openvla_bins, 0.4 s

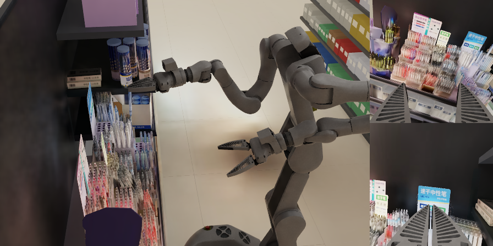R -225 -145 1841, -92 25 -30, -39 -57 72, 5. L 154 146 1704, -94 33 8, -21 -76 61, 119. Camera 1385, 0 -83 -56

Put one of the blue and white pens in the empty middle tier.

107 191 156 130 127 127 2 128 128 128 128 128 128 253
